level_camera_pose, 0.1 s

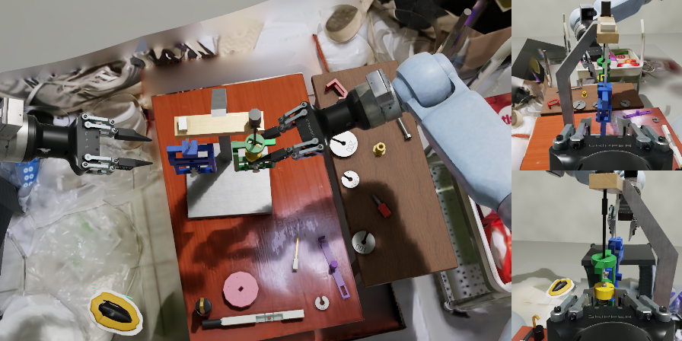R 0 1084 370, -92 25 -31, -32 -1 95, 28. L -176 1044 358, 87 50 6, 8 0 -100, 38. Camera 1352, 0 95 30, 100 0 0
R500771342408525469468499595028 L456761339587550506508500400038

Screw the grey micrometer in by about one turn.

R500771342408525469468500595000
